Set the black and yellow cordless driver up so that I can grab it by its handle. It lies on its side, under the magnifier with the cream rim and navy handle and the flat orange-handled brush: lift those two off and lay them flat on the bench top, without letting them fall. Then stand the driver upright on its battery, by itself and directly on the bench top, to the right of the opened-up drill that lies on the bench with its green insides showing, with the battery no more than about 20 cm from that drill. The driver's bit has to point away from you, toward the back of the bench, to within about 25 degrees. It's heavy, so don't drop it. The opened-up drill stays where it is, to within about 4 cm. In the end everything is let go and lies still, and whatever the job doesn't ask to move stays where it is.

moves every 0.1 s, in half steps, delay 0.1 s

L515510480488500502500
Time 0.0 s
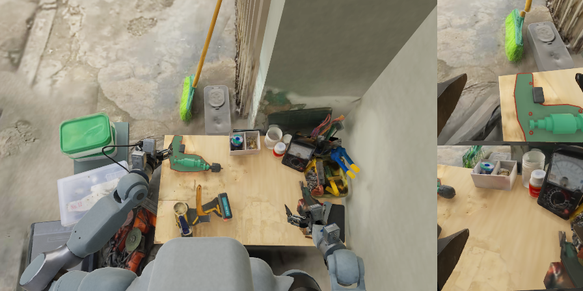C567 R573776314475556579596501530101e586724164 L441776373512556582599498487102e374744243

L529520460476500503500
L554520438464502505500e510498559
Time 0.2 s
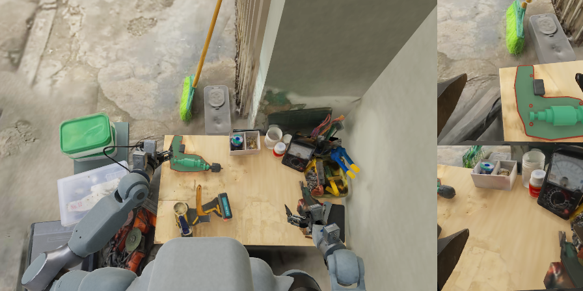C567 R573776314475556579596501530101e586724164 L442779370511562578599498488102e375745245

L564528423454500506500e499468597
L566524420453502509500
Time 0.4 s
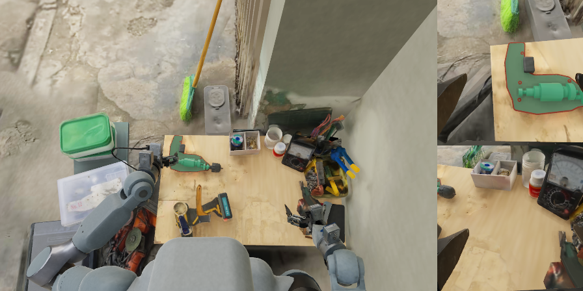C567 R573776314475556579596501530101e586724164 L448783362510574567599497489102e376745251

L564524423451504511500
L570526420463498507490e520464600
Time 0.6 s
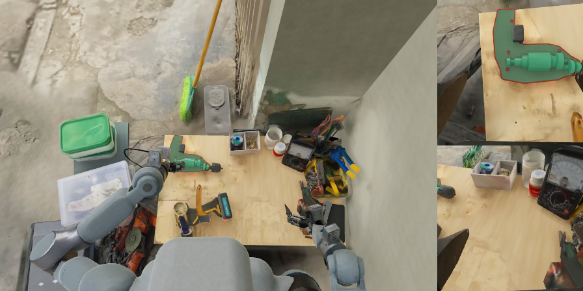C567 R573776314475556579596501530101e586724164 L454786353507586551599498489102e378742262

L568528420478490505490e498418603
L571534401486488504475
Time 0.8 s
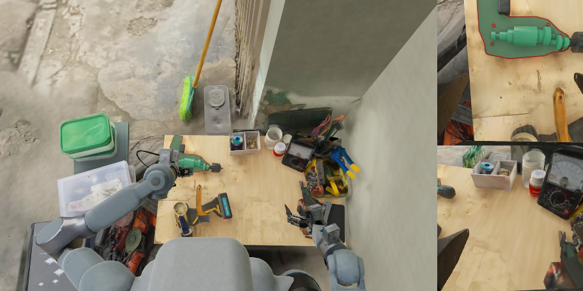C567 R573776314475556579596501530101e586724164 L462789345505591541600498492097e380738272

L572530395493486505481
L575542397492486503469e555418618
